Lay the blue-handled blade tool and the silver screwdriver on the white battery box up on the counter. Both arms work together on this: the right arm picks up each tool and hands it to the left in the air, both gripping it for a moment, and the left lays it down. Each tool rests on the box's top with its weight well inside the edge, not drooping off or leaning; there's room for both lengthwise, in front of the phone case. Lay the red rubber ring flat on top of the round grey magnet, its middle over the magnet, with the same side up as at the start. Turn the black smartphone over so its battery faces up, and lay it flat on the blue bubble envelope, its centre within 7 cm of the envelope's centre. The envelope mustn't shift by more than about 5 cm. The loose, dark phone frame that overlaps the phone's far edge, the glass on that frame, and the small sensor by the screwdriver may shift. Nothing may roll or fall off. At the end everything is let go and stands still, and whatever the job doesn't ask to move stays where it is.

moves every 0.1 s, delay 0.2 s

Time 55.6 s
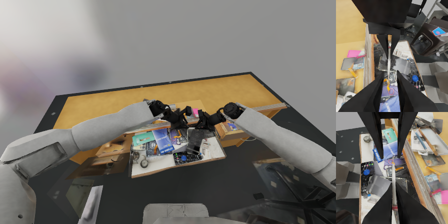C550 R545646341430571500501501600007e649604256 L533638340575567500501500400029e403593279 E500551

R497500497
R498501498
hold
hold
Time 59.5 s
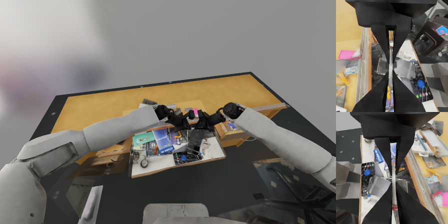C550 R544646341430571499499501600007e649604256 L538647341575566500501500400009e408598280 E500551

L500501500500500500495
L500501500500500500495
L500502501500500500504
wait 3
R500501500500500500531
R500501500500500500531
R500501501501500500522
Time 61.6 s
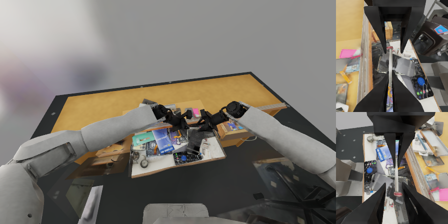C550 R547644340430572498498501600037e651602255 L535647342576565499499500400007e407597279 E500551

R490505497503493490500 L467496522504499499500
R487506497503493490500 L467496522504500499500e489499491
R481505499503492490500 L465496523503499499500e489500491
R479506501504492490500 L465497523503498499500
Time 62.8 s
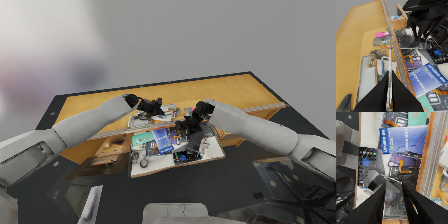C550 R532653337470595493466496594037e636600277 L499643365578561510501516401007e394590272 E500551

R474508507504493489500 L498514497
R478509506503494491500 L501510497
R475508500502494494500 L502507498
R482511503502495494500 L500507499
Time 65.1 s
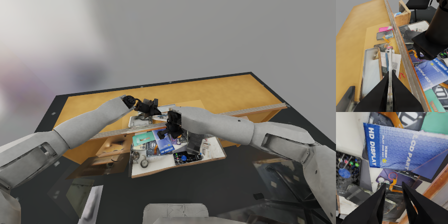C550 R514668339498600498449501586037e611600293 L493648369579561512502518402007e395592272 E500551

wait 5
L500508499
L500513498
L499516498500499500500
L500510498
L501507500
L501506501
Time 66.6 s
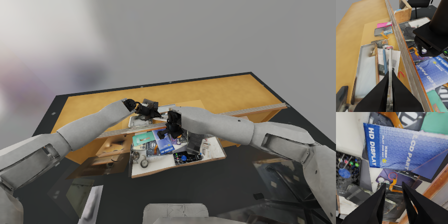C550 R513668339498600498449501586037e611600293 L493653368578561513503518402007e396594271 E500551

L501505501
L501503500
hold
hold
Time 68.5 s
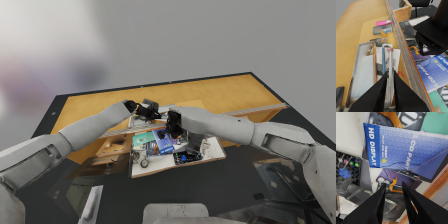C550 R513668339498600498449501586037e611600293 L493656368578561513503518402015e397595271 E500551

R500520498 L487470495497497506500
R499517497 L484481493495496507500
R499514498 L484492488493495509500
R499512500 L484496486493495509500
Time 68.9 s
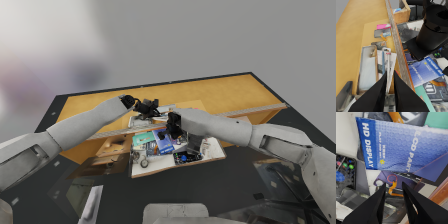C550 R514673339497600498449501586037e610602292 L491645365573567513505513401015e391589269 E500551

R499509500 L493497489496498505500
R500507499 L493499493497498505500
R499506499 L492498494497497505500
R499506499 L491498494496497505500e496500496
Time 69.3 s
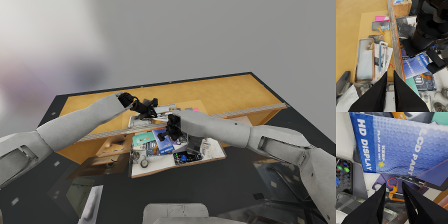C550 R513676339497600498449501586037e610603291 L487643361566574511510506401015e388586268 E500551

R500506499 L492498494497498504500e497501496
R500506499 L493498495498498503500
R500506500 L494501492497498504500
R500506500 L493502493496498504500
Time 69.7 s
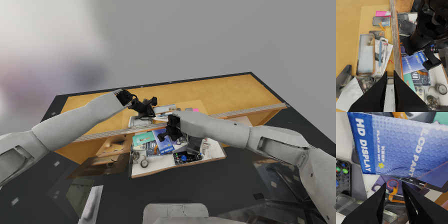C550 R513677339497600498449501586037e609603291 L484641360561579511513503401015e387585267 E500551

R500505499 L495501495497499503500
R499504499 L497499499
R499503499 L498500500
R499503499 L499501499
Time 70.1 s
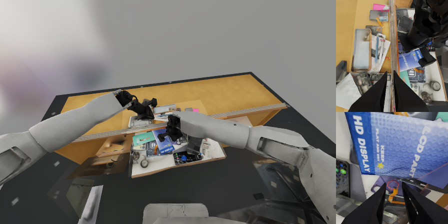C550 R513677339497600498449501586037e609604291 L483642357558581508515500401015e386584266 E500551

R500503499 L499502499
R500503499 L499502499
R500503500 L499502499
R500503499
R500503499
R500503500
R500502500
R500502500
R501502500
R501502499
R500502499
R500502500
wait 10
R501501499500500500495
R501500498500500500495
R501500498500500500492
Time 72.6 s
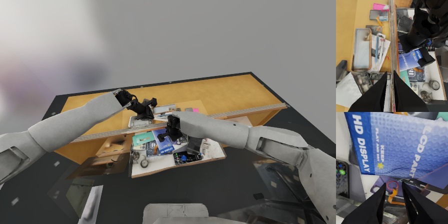C550 R513678339497600498449500586036e609604291 L482641357557582508515500401015e386584266 E500551

R501500499500501500492
R501500500500501500492
R501500501501500501492
R501500501501500501492
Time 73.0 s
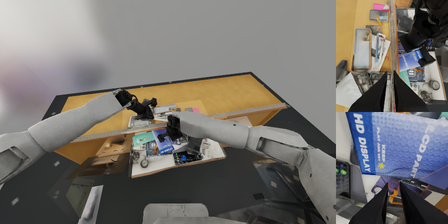C550 R513678339498600497449501586025e609604291 L482641357557582508515500401015e386584266 E500551

R501500501501501500492
R501500501500501500492
R501500501500500500495
R501500501500500500495
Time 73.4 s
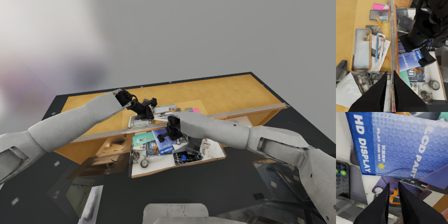C550 R513678339497600498449500586019e609604291 L482641357557582508515500401015e386584266 E500551

R501501501500500500506
hold
hold
hold
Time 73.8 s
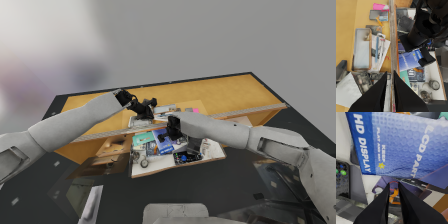C550 R513678339497600498449500586019e609604291 L482641357557582508515500401015e386584266 E500551

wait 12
R499501498
R499499497
R499500494
R498500493
R498494494
R498488494
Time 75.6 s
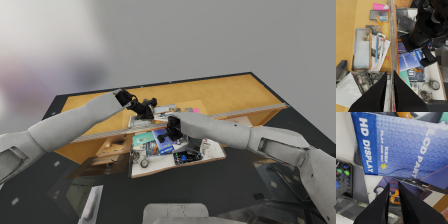C550 R513677337497600498449500586019e610604291 L482641357557582508515500401015e386584266 E500551

R492470493
R486454493
R476461489
R470476485502498501500
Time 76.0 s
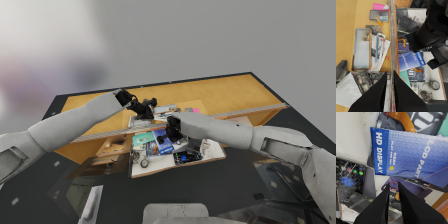C550 R512671333498600496449503586019e611602292 L482641357557582508515500401015e386584266 E500551

R466488477501497501500
R466497470500497500500
R466497472500497501500
R466497474
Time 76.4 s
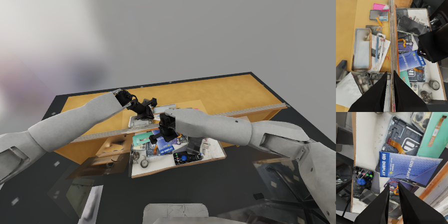C550 R503661327498600498448501586019e607599295 L482641357557582508515500401015e386584266 E500551

R477499483
R477500482500498500500
R473499479
R468499474500498500500
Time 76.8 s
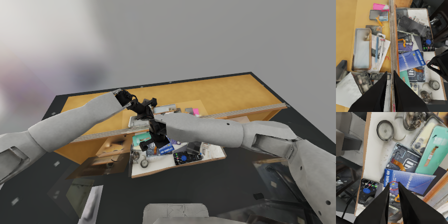C550 R493659319497600498446500584019e599600297 L482641357557582508515500401015e386584266 E500551

R475498482
R476497482501497501500
R475499480
R471500476
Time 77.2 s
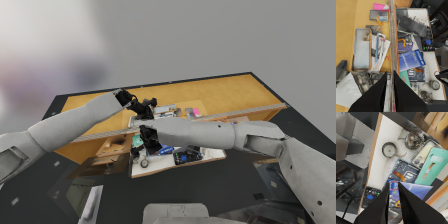C550 R484658311497600497444501583019e592601298 L482641357557582508515500401015e386584266 E500551

R475498481500498501500
R479501485
R483505487500499500500
R484508486
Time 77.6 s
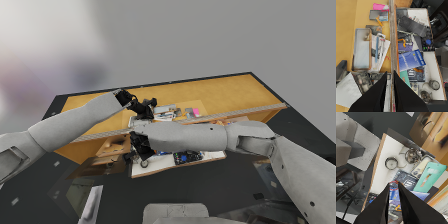C550 R475657304497600498443500582019e585602299 L482641357557582508515500401015e386584266 E500551

R484506485500498500500
R487505489
R492507494
R496509498
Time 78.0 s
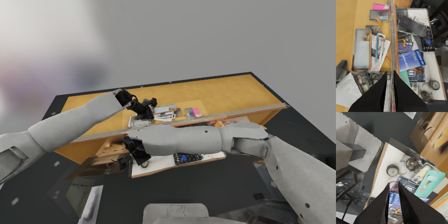C550 R471659300497600497442501581019e580604298 L482641357557582508515500401015e386584266 E500551

R498510499
R498508499
R498508499e499511493
R497508499e498512492
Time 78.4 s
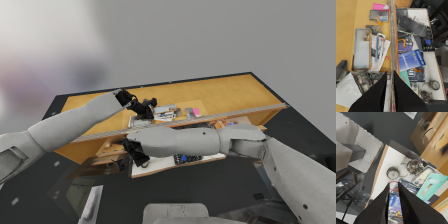C550 R470661299498600497442501581019e579605297 L482641357557582508515500401015e386584266 E500551

R498509497
R498506497
R497502499
R497501499
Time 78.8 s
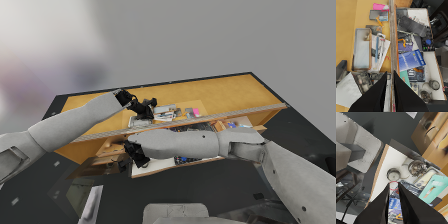C550 R470664298498600497442501581019e579608295 L482641357557582508515500401015e386584266 E500551

R497501500
R498502499
R499502499
hold
hold
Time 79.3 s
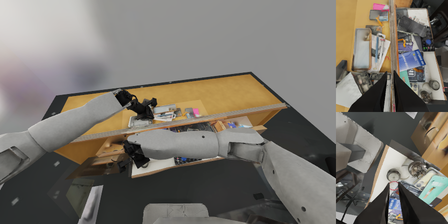C550 R470664298498600497442501581019e579608295 L482641357557582508515500401015e386584266 E500551

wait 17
R500509501
R500514501
R501517501
R501511499
R501509500
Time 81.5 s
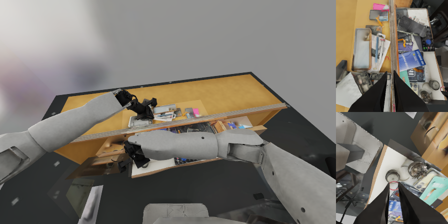C550 R469666299497600498442500581019e579609294 L482641357557582508515500401015e386584266 E500551

R500508500e500511492
R501510500e500513491
R501511497
R500510498
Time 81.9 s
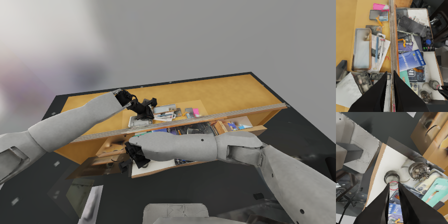C550 R469669300497600499442499581019e579612292 L482641357557582508515500401015e386584266 E500551

R501509500
R500507499
R500505498
R500503499e500506496
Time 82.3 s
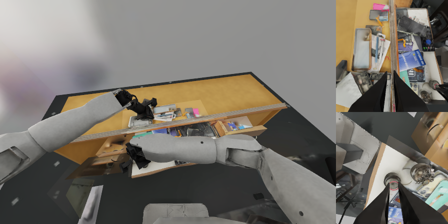C550 R470672299498600498442500581019e579614290 L482641357557582508515500401015e386584266 E500551

R500502499e500506496
R500503498
R500502499
hold
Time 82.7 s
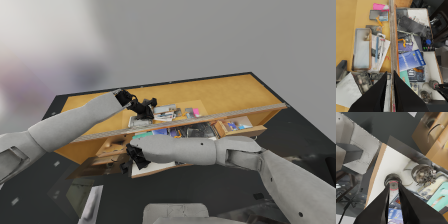C550 R470673299498600498442500581019e579615289 L482641357557582508515500401015e386584266 E500551

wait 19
R500501500500500500531 L500502500500500500540
R500500500500500500531 L500502500500500500540
R500487500500500500521 L500502500500500500540
R500473501 L500501500500500500540
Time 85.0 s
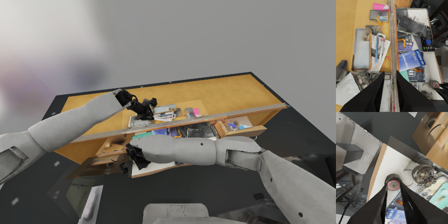C550 R470673299498600498442501581037e578615289 L482641357557582508515500401037e386584266 E500551

R505464504501501502500 L500502500500500500531
R511462509501502504500 L500502500500500500516
R513477507
R525492507498502503500
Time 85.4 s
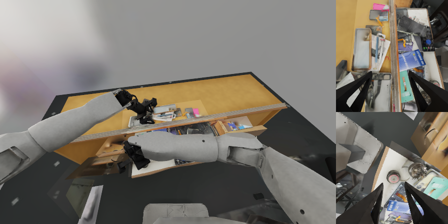C550 R469665298497600497441501581049e579612291 L482641357557582508515500401086e386584266 E500551

R533497507497503505500
R541498506496504506500
R544500509496505506500
R542501507496504507500
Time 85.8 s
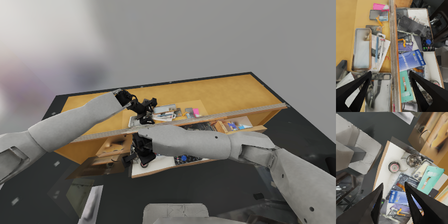C550 R475656300490599496443498582049e588611292 L482641357557582508515500401089e386584266 E500551

R543501506496504507500e549505478
R529504502497503504500e532502486
R529503503497503504500
R530499504497502506500
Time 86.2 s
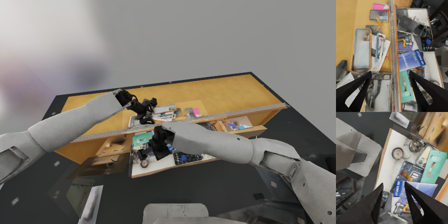C550 R492654304479597491448497586049e607614284 L482641357557582508515500401089e386584266 E500551

R540498505496503507500
R532505505497504503500
R530505504497504504500 L508506489500500501500
R529500503496503506500 L517510477500499502500
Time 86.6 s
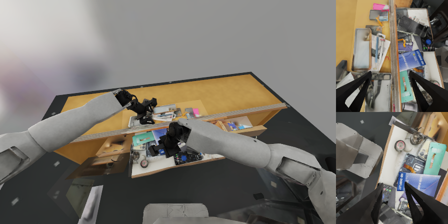C550 R503652307471595489451495587049e619614277 L482641357557582508515500401089e386584266 E500551

R538499503496503507500 L523512468500500503500
R531503505498503503500 L515512476
R530504503497503504500e523501477 L514511478499500502500
R530500502496503507500e524501474 L516511478499498502500
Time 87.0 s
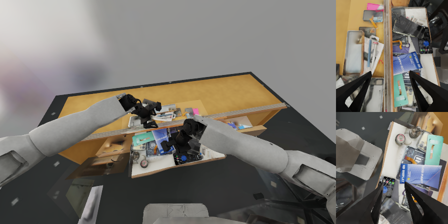C550 R513651310463592486455495589049e630613269 L489643349555583509515500401089e386585265 E500551

R538500503496504508500 L522512471499499502500
R531505503497503503500 L516510476
R529504503497503503500 L515511477499500502500
R529500503496503506500 L519511475500499503500
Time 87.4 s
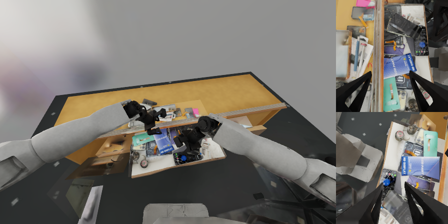C550 R524650312454587484459495591049e639612260 L494646341552585509517500401089e386587263 E500551

R538499505496504507500 L523512471500499503500
R531503505498503503500 L518509476
R529504504497503503500 L516510477498500501500
R529499504496503506500 L518511476499499502500
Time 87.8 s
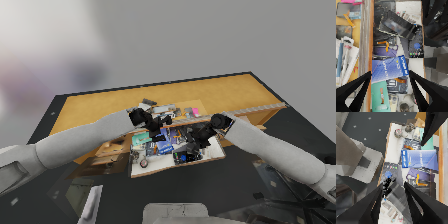C550 R533648313447583482462495592049e646610254 L499649334549587510518501402089e387590263 E500551

R538499504496504507500 L522513470499499502500
R532503506498504503500 L518509476e504505503
R530503504497503503500 L519509476498500501500e506504505
R529500504496503507500 L518506478500499503500
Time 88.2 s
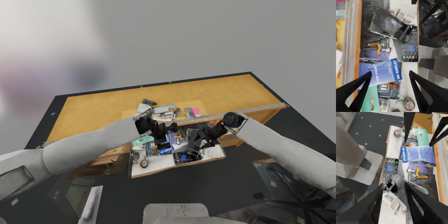C550 R546647316439578482466496594049e653605247 L507654323546588509519500402089e389595262 E500551

R536499505496503508500 L521505478502499503500
R532503506498504503500 L518506478
R530502505497503503500 L515511479
R530498504496503506500e509495487 L513509491502499501500e507496513
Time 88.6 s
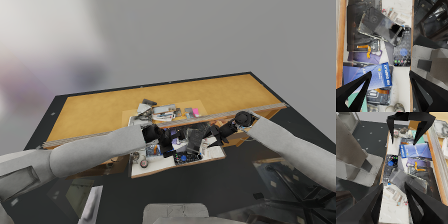C550 R557646319432571481470497595049e658602242 L513658314543590509520499402089e392596264 E500551

R536499506496504507500 L514515484500499502500e509495517
R529503505497504503500 L511510486
R524503502497502503500 L507501503
R520499502498502505500 L503502505
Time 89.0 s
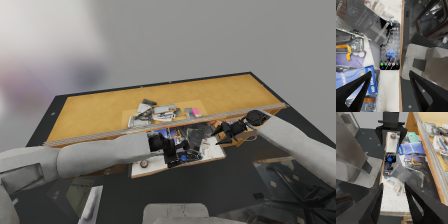C550 R568644322426565482474498597049e661599238 L517664306541591506521497402089e394595268 E500551

R521500502498502505500 L501506502e501492508
R523501504498502502500 L501506501e501491510
R518500503498502502500 L500503504
R512500503498502502500 L501499509
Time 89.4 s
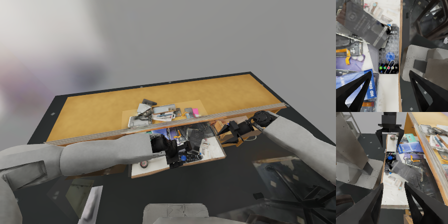C550 R574644322422560481476499597049e663597236 L520664306542590507520499402089e395595269 E500551

R511501501 L500503504
R508501501 L501503502
R505500500 L501505502
R502500500 L501507501e502499504
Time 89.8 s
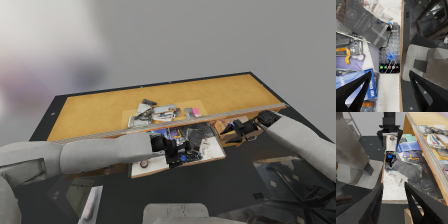C550 R580644323421558481477501597049e664595235 L519665306542591507520499402089e395593271 E500551

L501509501e502499504
L500508501
L501502504
L501501503
